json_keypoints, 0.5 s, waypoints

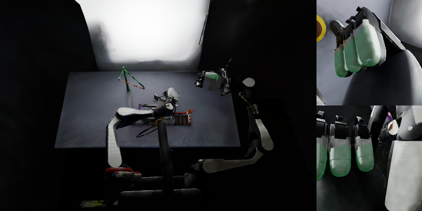R 469 -249 313, 18 29 -94, -4 -95 -30, 15, tips 31 86 67, 35 47 73, 15 70 -3, 30 67 -19, 44 66 -31. L 507 -69 15, 16 31 -94, 89 -45 0, 54, tips 4 -115 87, 5 -35 91, 16 -80 19, 36 -79 13, 54 -79 7. Camera -132 25 1203, 46 -3 -89, -1 -100 2
{"right": {"points": [447.4, -283.1, 426.1, 469.8, -232.1, 318.4, 468.4, -265.4, 308.0], "thumb": [30.6, 86.0, 66.6], "index": [35.0, 47.4, 73.3], "middle": [14.8, 69.7, -3.2], "ring": [29.8, 66.9, -18.8], "little": [43.9, 66.1, -31.4]}, "left": {"points": [488.3, -106.6, 127.6, 540.8, -85.9, 15.4, 474.2, -52.7, 15.0], "thumb": [4.4, -114.8, 87.2], "index": [4.8, -35.1, 91.0], "middle": [16.0, -79.5, 19.4], "ring": [36.0, -78.9, 13.2], "little": [54.0, -79.4, 7.2]}}

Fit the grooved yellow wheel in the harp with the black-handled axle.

{"right": {"points": [447.3, -283.1, 426.0, 469.5, -239.3, 316.1, 468.7, -258.4, 310.1], "thumb": [30.6, 86.2, 66.7], "index": [35.0, 47.2, 73.3]}, "left": {"points": [487.9, -107.6, 126.6, 519.1, -76.4, 14.1, 494.9, -64.3, 14.0], "thumb": [5.9, -105.3, 86.5], "index": [5.9, -43.1, 89.7], "ring": [35.9, -78.9, 13.2]}}
